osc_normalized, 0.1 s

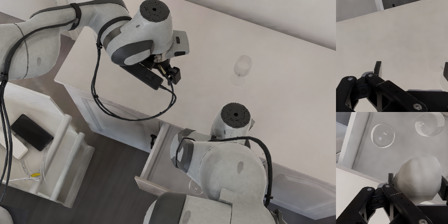R 361 -342 63, 0 0 -100, -20 98 0, 60. L 547 -115 149, 0 0 -100, 42 91 0, 88. Camera 40 -246 1213, 35 7 -94, 20 -98 0

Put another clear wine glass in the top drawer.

[-0.009, 0.023, -0.028, -0.001, 0.000, 0.011, 0.54, 0.133, 0.091, 0.019, 0.003, -0.005, -0.020, -1.00]
